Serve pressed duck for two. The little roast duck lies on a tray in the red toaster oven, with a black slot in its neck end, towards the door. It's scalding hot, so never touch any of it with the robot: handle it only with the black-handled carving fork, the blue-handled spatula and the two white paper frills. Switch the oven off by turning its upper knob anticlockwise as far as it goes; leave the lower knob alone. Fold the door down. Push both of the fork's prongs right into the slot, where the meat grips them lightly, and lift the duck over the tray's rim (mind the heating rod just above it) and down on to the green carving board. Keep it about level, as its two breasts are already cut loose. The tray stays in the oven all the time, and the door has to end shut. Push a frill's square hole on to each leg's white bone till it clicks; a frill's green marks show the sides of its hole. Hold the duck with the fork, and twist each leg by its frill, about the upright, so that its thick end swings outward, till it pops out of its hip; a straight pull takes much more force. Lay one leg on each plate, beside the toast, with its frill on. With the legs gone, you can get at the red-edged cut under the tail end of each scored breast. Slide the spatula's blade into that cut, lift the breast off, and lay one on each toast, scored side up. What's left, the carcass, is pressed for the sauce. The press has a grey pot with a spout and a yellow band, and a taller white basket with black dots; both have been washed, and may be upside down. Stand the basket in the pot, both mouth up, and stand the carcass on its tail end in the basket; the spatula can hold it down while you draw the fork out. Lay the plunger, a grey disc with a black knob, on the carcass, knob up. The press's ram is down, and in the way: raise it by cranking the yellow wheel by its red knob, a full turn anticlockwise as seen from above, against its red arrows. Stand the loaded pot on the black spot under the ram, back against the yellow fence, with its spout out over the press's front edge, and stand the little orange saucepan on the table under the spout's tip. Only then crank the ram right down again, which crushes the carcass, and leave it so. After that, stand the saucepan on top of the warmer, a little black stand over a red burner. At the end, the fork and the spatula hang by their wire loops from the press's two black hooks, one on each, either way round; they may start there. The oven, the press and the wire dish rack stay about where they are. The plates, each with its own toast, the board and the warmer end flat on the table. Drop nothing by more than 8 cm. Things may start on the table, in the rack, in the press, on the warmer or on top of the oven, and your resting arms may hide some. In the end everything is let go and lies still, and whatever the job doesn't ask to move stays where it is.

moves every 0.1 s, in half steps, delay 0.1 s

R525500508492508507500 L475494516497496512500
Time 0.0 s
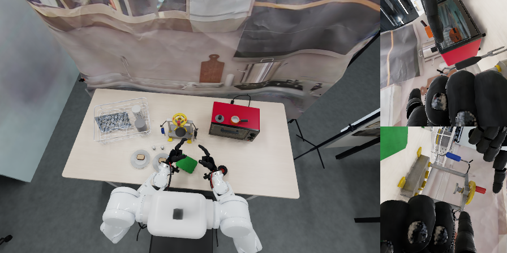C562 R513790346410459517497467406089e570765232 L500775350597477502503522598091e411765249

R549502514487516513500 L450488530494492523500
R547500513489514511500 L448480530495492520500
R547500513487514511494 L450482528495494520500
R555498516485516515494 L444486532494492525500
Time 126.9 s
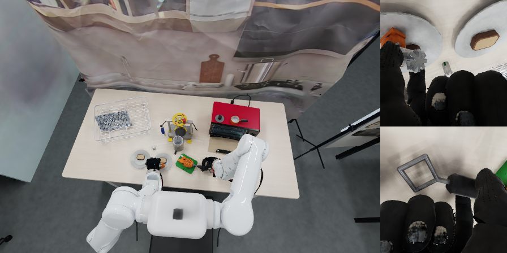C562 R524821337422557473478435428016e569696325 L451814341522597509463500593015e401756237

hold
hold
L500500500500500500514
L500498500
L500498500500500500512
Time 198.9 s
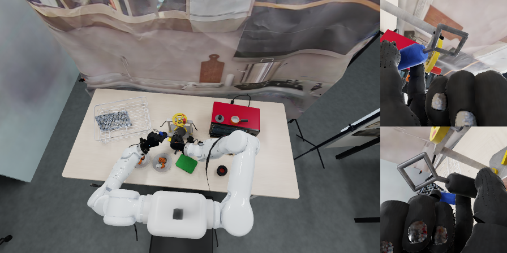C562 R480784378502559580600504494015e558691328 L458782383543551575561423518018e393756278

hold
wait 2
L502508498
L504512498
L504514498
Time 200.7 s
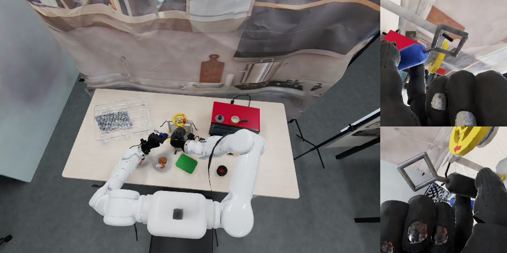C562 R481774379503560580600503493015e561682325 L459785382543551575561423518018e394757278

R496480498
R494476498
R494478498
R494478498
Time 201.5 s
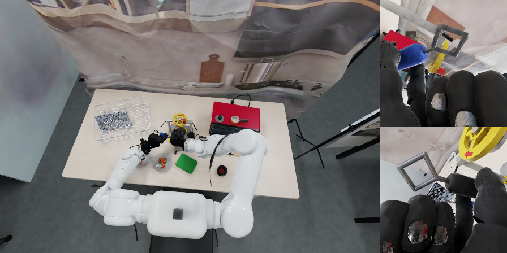C562 R481769379503560580600503493015e563679323 L459785382543551575561423518018e394757278

R496494498
R496494498
R494494498
R494494498
R494494498
R496494498
R496494498
R496496498
R496496498
R496496498
R496496498
R496496498
R498496498
hold
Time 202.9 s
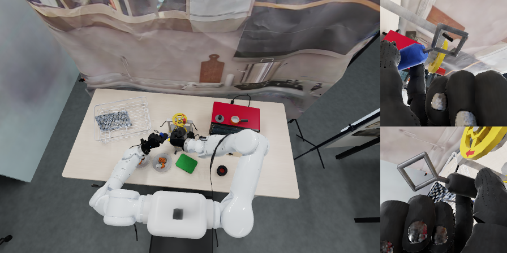C562 R480768378503560580600503494015e564679323 L459785382543551575561423518018e394757278

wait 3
R528494500 L492478503
R558488500 L484456505
R552492502 L482458507
R548512502500506500490 L467468512502500502490
R556528504500508500490 L445472520502502502490
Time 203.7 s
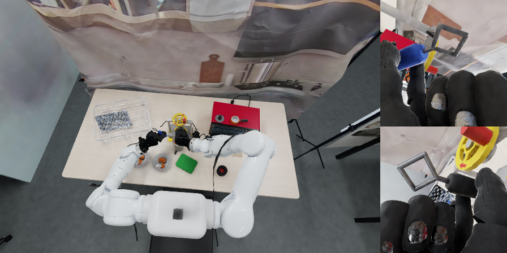C562 R489766379503559581600504494015e569678320 L456780383543551574561423518018e391755278

R552532504498508500490 L447474522
R545540507498510500490e522530500 L473492514509502511490
R547550513500514500490 L492506507514508521490
R549550514500514500490 L496506506512508521490
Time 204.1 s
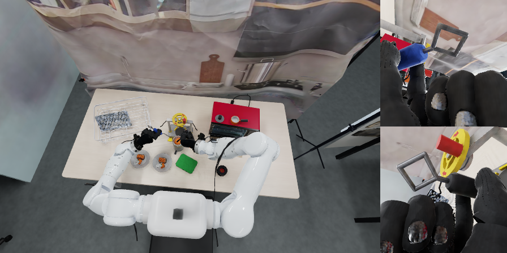C562 R498773379507559580599505488015e573681320 L449777386542551575566426513018e389752280

R547552515500514500490 L496506506512508521490
R551556516500514500490 L500510504514508523490
R547552513498512500490 L500508506513508519490
R547550515500514500490 L502508504511508519490
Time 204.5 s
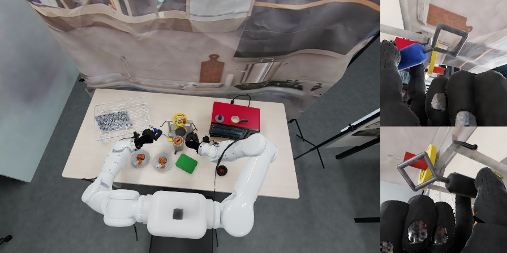C562 R506783381513560579598505480015e575689321 L450780386539551577577437502018e388750283

R547548515500514500490 L500510504512508521490
R545548511500512500490e518542497 L500508504511508519490
R531532510500508500490e518534495 L500502504509504511490
R517516507 L500506504511506517490
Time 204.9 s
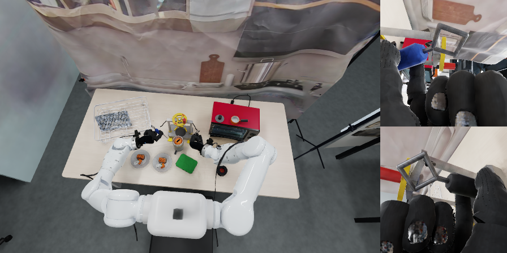C562 R514791383519560578596506472015e577696322 L450782387537550579585448494018e387748286

R504502506 L502514506516512529490e488476523
R504500504 L505512508518514531490e488474527
R504502504 L502516506518512533490
R504502504 L504514506518512529490
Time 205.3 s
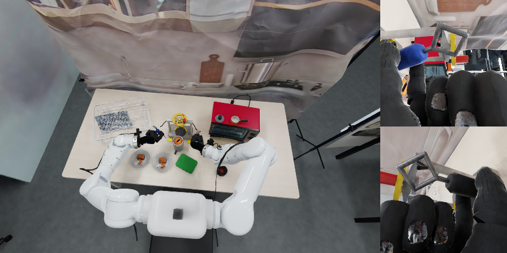C562 R515792383520560577596506471015e578697321 L451785388533548581593467482018e386745290

R504502504 L504508506516510523490
R504502504 L504506504513508519490
R504502504 L504508504511508519490
R502500504 L504506504514510521490
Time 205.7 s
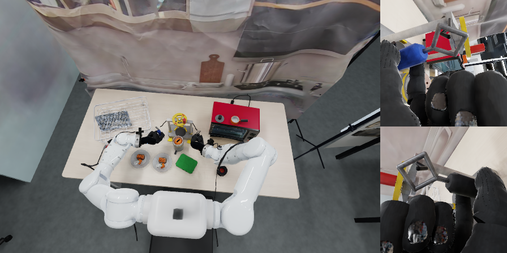C562 R515792383520560577596506471015e578697321 L452788388531545584595486473018e385744292

L504506504514508521490
L502500502507504510490
L502496502
hold
